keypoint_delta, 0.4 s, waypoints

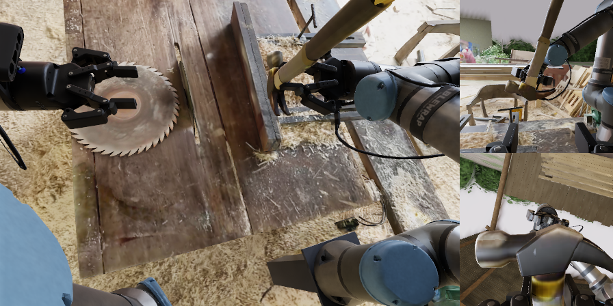R 161 389 320, -99 -9 -11, 8 28 -96, 33. L -106 398 274, 100 0 9, 9 0 -100, 58. Camera 724, 13 91 38, 99 -14 0

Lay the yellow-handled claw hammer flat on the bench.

R361514490503510471499483533 L500500500500499504500500495
